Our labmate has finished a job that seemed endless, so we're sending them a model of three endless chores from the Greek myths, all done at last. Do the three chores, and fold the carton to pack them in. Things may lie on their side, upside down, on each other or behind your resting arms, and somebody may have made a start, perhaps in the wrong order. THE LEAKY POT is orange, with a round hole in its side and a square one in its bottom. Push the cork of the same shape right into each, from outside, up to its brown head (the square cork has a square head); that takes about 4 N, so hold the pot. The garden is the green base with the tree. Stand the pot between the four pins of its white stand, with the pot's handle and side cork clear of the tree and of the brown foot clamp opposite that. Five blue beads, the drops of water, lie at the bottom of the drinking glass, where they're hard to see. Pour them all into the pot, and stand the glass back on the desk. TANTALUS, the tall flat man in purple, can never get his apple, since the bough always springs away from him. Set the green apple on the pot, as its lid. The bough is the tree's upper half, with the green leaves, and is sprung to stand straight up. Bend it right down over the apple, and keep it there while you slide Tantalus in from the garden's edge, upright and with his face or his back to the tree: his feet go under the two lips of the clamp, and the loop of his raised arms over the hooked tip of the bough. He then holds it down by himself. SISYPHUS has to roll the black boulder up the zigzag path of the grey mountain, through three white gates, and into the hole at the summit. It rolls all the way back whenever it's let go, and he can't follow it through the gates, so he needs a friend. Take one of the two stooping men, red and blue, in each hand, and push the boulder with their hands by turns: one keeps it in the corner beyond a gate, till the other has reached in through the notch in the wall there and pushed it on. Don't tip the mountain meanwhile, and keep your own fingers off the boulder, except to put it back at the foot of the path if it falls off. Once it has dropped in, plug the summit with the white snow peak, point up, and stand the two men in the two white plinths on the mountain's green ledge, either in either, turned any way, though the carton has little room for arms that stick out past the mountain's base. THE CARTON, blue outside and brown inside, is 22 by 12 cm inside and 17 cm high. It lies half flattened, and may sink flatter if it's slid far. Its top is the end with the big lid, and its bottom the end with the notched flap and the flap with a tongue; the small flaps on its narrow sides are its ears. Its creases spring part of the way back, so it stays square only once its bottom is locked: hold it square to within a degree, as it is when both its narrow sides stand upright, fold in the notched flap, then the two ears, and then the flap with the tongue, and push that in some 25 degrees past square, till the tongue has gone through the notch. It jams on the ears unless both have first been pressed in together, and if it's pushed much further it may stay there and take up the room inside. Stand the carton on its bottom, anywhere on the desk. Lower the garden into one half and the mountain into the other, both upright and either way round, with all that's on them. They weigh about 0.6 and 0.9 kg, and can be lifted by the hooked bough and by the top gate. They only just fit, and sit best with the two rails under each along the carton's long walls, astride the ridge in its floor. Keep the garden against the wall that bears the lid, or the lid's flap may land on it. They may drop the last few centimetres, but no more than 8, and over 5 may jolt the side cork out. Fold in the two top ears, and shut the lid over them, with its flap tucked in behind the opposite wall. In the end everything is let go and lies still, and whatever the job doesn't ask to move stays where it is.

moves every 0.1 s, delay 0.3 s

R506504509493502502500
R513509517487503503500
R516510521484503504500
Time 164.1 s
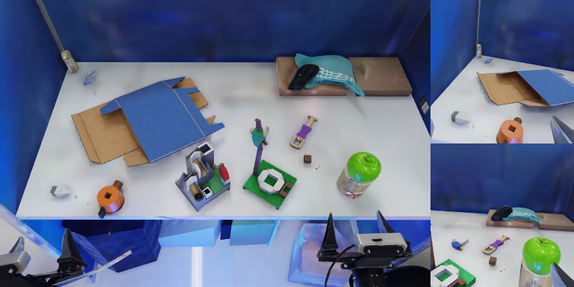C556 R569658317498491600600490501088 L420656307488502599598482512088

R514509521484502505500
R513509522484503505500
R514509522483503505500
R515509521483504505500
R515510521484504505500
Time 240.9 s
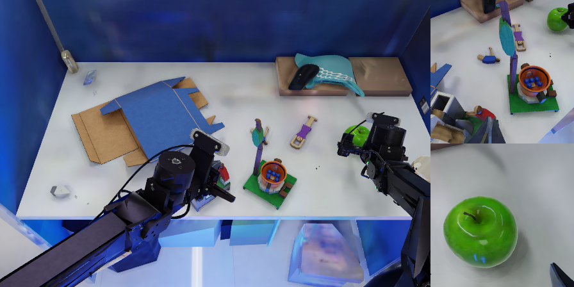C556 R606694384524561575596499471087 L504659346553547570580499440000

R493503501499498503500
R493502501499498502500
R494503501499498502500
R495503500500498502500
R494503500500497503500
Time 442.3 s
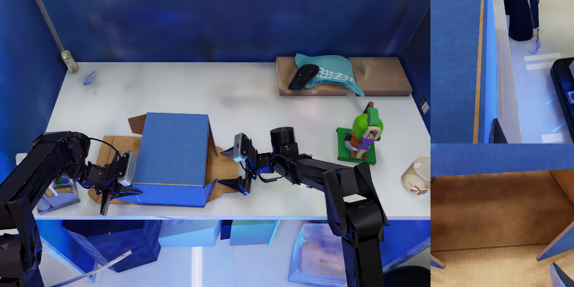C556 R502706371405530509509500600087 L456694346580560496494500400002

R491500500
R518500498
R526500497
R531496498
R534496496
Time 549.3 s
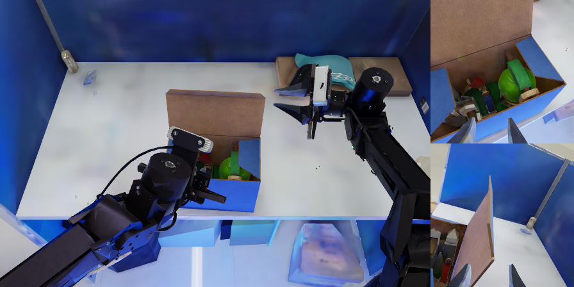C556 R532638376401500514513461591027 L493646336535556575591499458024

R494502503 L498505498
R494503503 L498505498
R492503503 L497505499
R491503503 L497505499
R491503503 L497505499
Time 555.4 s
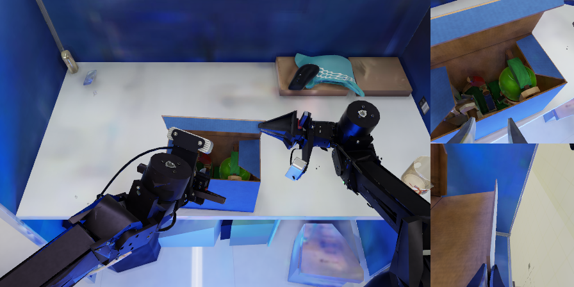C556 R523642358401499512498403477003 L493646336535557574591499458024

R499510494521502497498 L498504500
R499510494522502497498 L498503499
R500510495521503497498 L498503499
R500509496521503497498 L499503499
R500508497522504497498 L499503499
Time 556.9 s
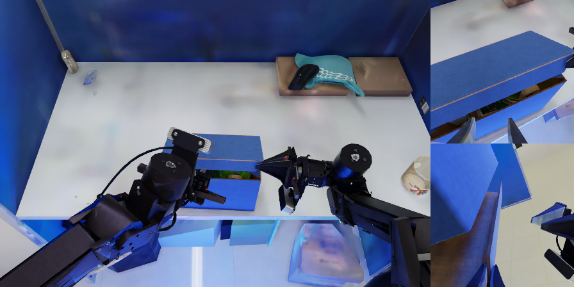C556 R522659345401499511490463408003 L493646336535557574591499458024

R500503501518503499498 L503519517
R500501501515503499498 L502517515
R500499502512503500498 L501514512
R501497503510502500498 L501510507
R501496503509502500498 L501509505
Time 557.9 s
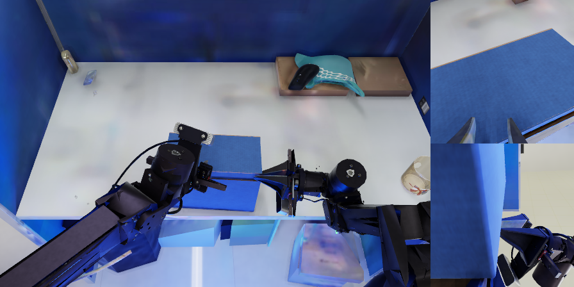C556 R522667343401498513487497401003 L494659348534557575591499459024

R500502501505501500497 L500508503
R500502500504501499497 L500506501
L500505500
R500502500 L500504500
R500502500 L499504500
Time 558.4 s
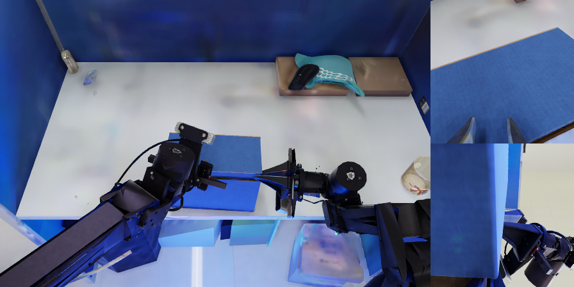C556 R522667343401496514486503401003 L494661351534557575591499458024

R500502500 L499504499
R500502500 L499503499
R500502500 L499503499
R500502500 L499503499
R500502500 L499503499
R500502500 L499503499
R500502500 L500503499
R500502500 L500502500
R500502500 L500502500
R500502500 L500502499
R500502500
R500502500 L500502500
R500502500 L499502500
R500502500 L499502499
R500502500
R500502500
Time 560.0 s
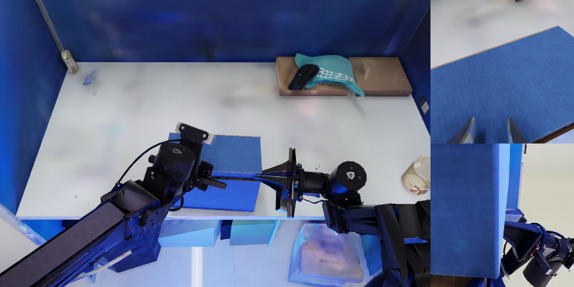C556 R522667343401497515485505401003 L494662351534557574591499458024

R500502500
R500502500
R500502500 L500507499
R500502500 L500512499
R500502500 L501514499501500499500
R500502500 L500517498
R500502500500500500514 L499516497
R500502500500500500508 L498515497497500503500
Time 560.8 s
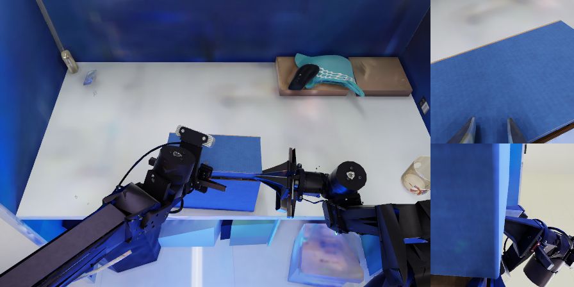C556 R522667343401497515485505401003 L494664351534558574591500458024

R500502499500500500505 L498515496496500504500
R499502497 L497514496496500504500
R499502497 L497514496496500504500
R499502497 L497514497496500504500
R507502496498499500500 L497514497496500504500
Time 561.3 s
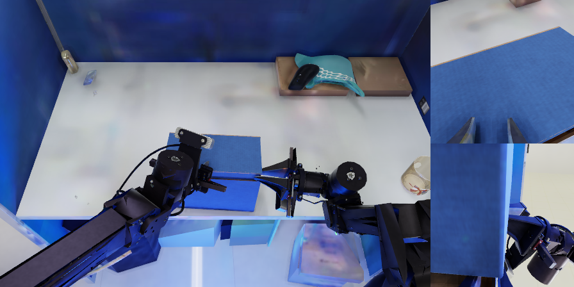C556 R522667344401496516484505401012 L495664351536553577591498459024

R514501495497500500500 L497514496496500504500
R518500493497500500500 L497514496496500504500
R520498494497501500500 L497513497496500503500
R517496495497503501500 L497519496496500503500
R514494496497504501500 L497525494497500503500
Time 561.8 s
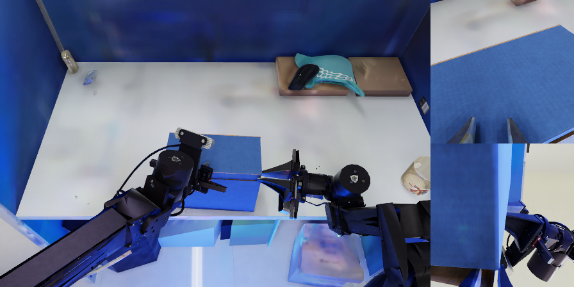C556 R525668343401496517483503401012 L495665351536554576591498458024

R512492496498505501500 L497527493497500503500
R511493498499505501500 L497523494497499503500
R509494499499504501500 L497522495496499504500
R505494500 L497522494495500504500
R504493499501502501500 L496524493495500504500
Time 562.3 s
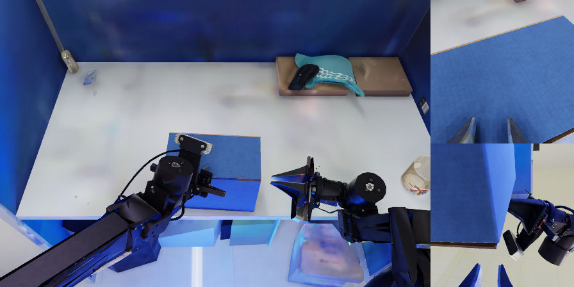C556 R532669341403497524477492403012 L494668351536553577591498459024

R505493499501503501500 L496527492494500504500
R507493499501504501500 L496530492493500505500
R507492499501504501500 L496532491493501506500
R505493499 L495533491492501506500
R502492499503500500500 L496531491491501506500
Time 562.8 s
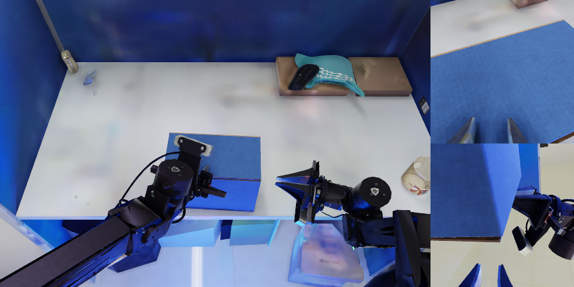C556 R535669341404497528473487405012 L494668351536550579591499460024

R501492500504500499500 L496531490491501506500
R500493499504500499500 L496531490491501506500
R500493500504500499500 L496531490491501507500
R501493500504500499500 L496531490490501507500
R500493500504500500500 L495531490490501507500
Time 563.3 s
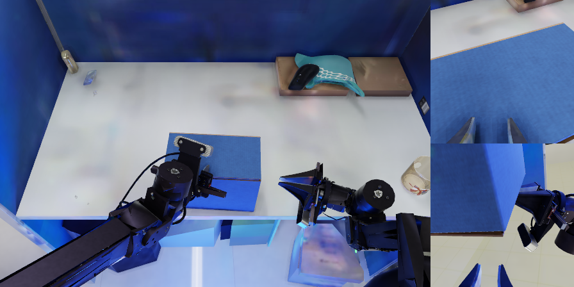C556 R536669341405497531469484406012 L495668351536547580592498460024

R500493500504499500500 L495531490490501507500
R500493499504499500500 L495531490491501506500
R500493499504499499500 L495531490491501506500
R500494499504499499500 L496531490491501506500
R500494499504499499500 L496531490490501507500
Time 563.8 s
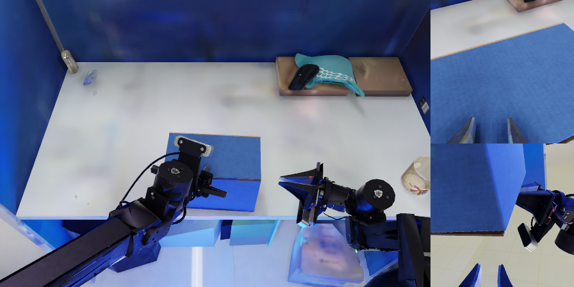C556 R537669341405497532469484406012 L495668351536548580592498460024

R500493499505499499500 L496531490490501507500
R500493499505499499500 L495531490490501507500
R500493499504499499500 L495531490491501506500
R500493499504499499500 L495531490491501506500
R500493498504499499500 L496531489491501506500
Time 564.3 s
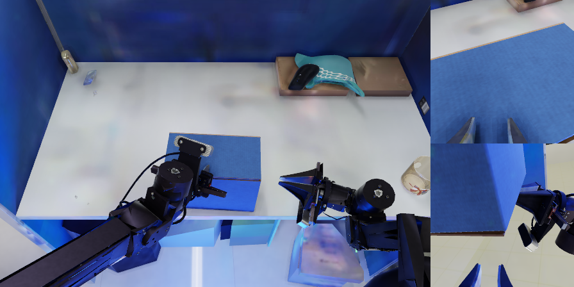C556 R537669341405497532469483406012 L495668351536548580592498460024

R500493498505499499500 L496531489490501507500
R500493498505499499500 L495531490490501507500
R500494498504499500500 L495531490490501507500
R500494499504499500500 L495531490490501507500
R500494499504499499500 L495531490490501507500
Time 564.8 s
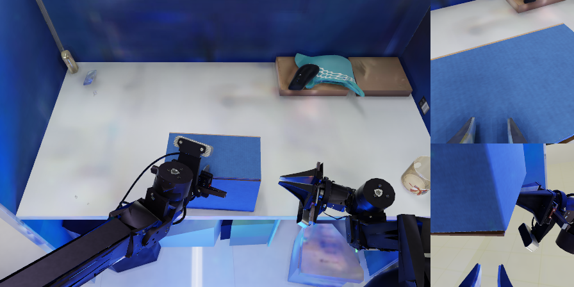C556 R537669341405498532469483406012 L495668351536547580592498460024

R500494498504499499500 L495531490491501506500
R500493498504499499500 L496531490491501506500
R500493498505499499500 L496531489491501506500
R500493498504499499500 L496531489490501507500
R500494498504499499500 L495531490490501507500
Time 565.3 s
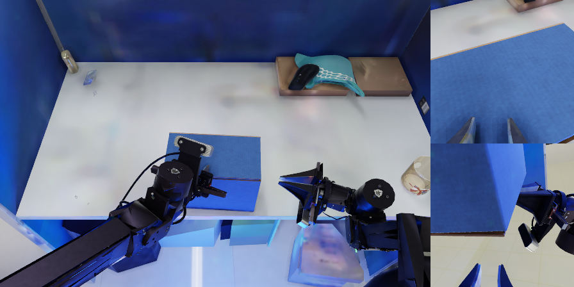C556 R537669341405497532469483406012 L495668351536548580592498460024

R500494499504499499500 L495532490490501507500
R500494499504499499500 L495531490490501506500
R500494498504499500500 L495531490491501506500
R500493498504499500500 L496531489490501506500
R500493498504499499500 L496531489490501507500
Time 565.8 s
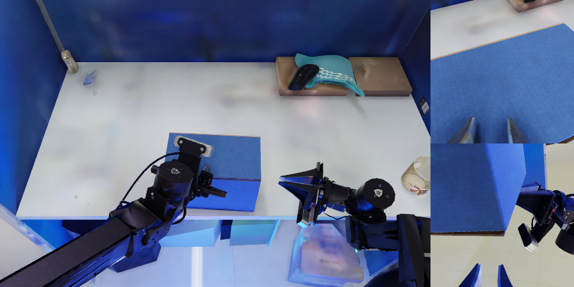C556 R537669341405498532469484406012 L495668351536548580592498460024

R500494499504499499500 L496531489490501507500
R500494499504499499500 L495531490490501507500
R500494499504499499500 L495531490491501506500
R500494499504499499500 L495531490491501506500
R502494498504500500540 L495516490491501506500
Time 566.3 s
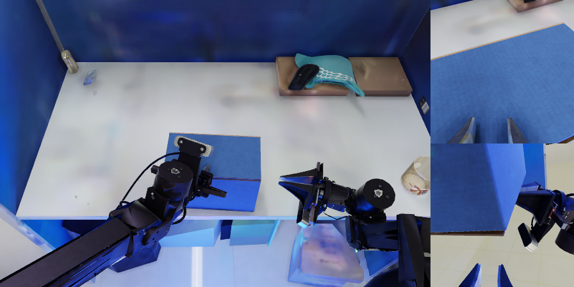C556 R537669341405497532469483406012 L495668351536548580592498460024

R504493498504500500540 L495501489490501507500
R503493498504500500540 L496502490491501506500
R503494498503500499540 L497490492495500504500
R503495498502500499531 L499475495
R503495498503500500515 L500476497
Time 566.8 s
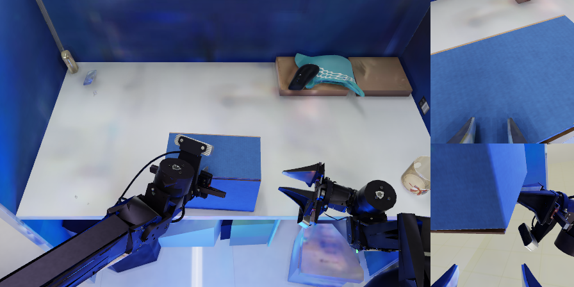C556 R537669341405497532468484406051 L494668350534554577591500459024

R503494497503500500500 L498477490500499499540
R503494497503500500500 L497481482499499500540
R503494498 L497476481499499500540
R502493498503499499500 L496480484500499499531
R502494498503499499500 L496488486500498500518
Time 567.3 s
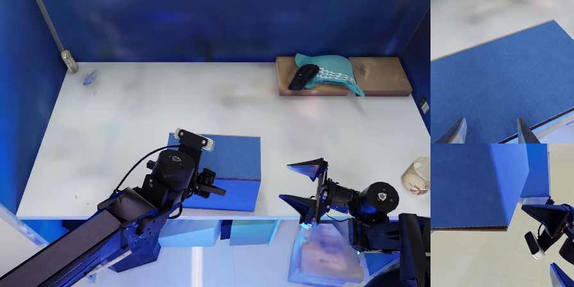C556 R539669341406497534467482407087 L494660346534557574591501458047

R501494498503499499500 L497491488500498500507
R501494498504499499500 L497494491
R501494498504499499500 L497494493
R501494498504499499500 L498493494
R501494498504499499500 L498493494
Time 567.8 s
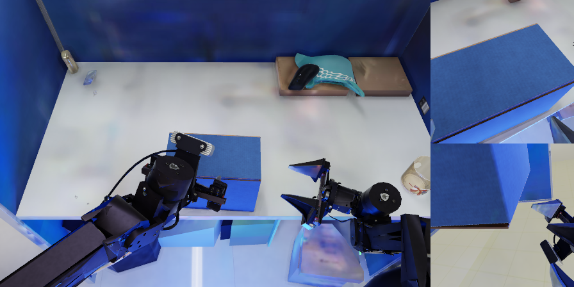C556 R540669341406497535466481408087 L493653339534557574591500458087

R500494497504499499500 L498492495
R500494497504500499500 L498492495
R500493498504499499500 L498494497
R501493499504499499500 L498496499
R501493499504499499500 L499497500
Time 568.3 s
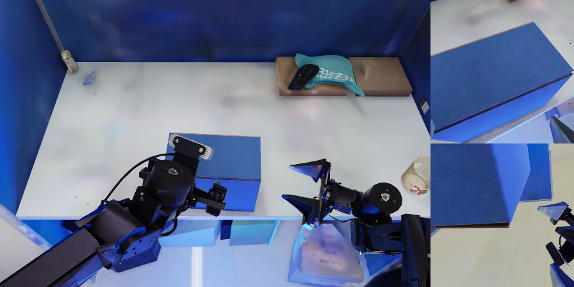C556 R540669341406497535466481408087 L493651336534558574591500458087

R500494499504499499500 L499497500
R499494499504499499500 L499497501
R500494499504499499500 L499497501
R500494499503499500500 L499497501
R500494499504499500500 L499497501
R499494498504499499500 L499497501
R499493498504499499500 L499497501
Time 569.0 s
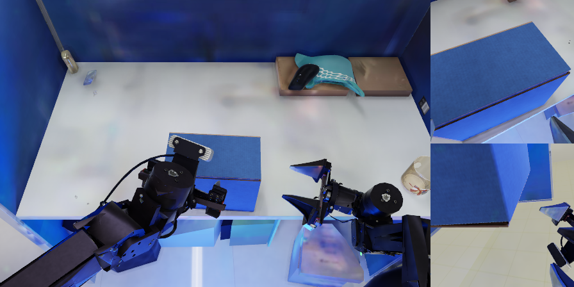C556 R540669341406497535466481408087 L493651335534558574591500458087

R500494499504499499500 L499498500
R500494499504499499500
R500494499504499499500
R499494498504499499500
R500494499504499499500
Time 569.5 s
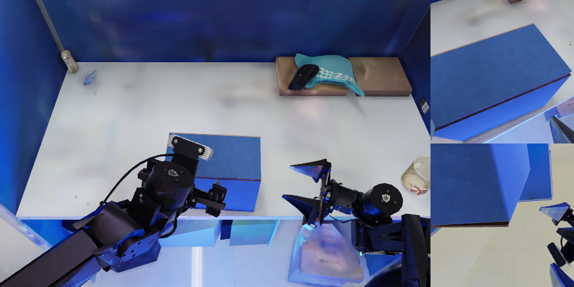C556 R540669341406497535466481408087 L493650335534557575591500459087

R500494499504499499500
R499494498504499499500
R499494498504499499500
R500494499504499499500
R500494499503499499500
R500494499503499499500
R499494498504499499500
R499493498505499499500
R500493498505499499500
R500493498504499499500
R499494498504499499500
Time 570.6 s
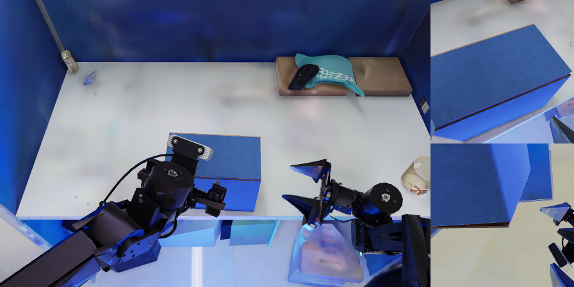C556 R540669341406497535466480408087 L493650335533557575591500459087

R499494499504499499500
R500494499504499499500
R500494499504499499500
R500494498504499499500
R499494498504499499500
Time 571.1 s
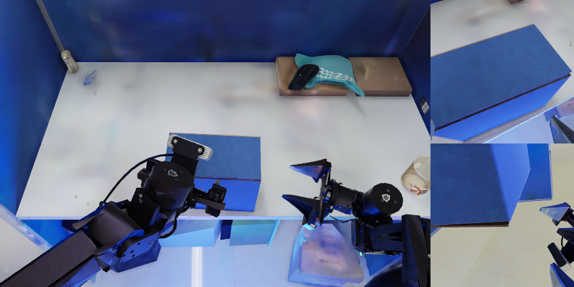C556 R540669341406497535466480408087 L493650335533557575591500459087

R500494499504499499500
R500494499504499499500
R499494498504499499500
R499494498504499499500
R500494499504499499500
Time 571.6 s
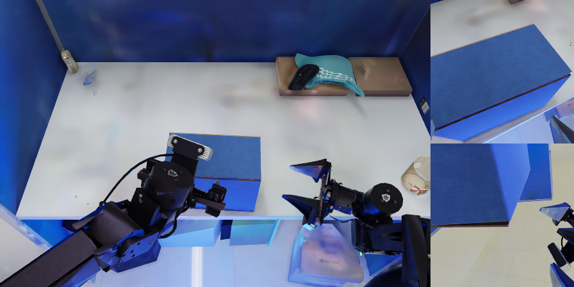C556 R540669341406497535466481408087 L493650335533557575591500459087

R500494499504499499500
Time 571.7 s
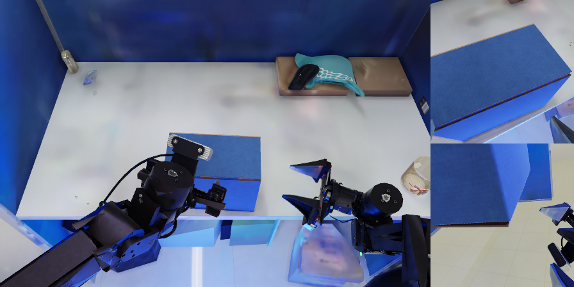C556 R540669341406497535466481408087 L493650335533557575591500459087

done
